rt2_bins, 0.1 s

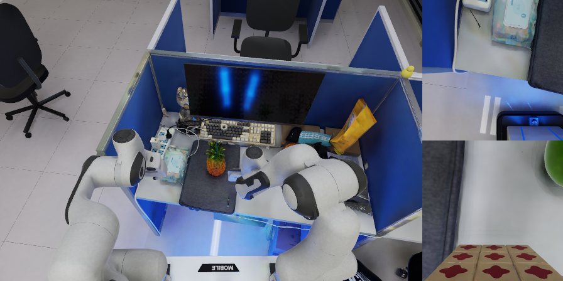R 418 -150 94, 1 -2 -100, -5 -100 2, 57. L 328 300 340, -1 2 -100, -3 -100 -2, 78. Camera -140 17 1261, 57 1 -82, -1 -100 -2

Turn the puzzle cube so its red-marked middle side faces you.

0 128 128 128 128 128 128 200 128 128 128 128 128 128 0
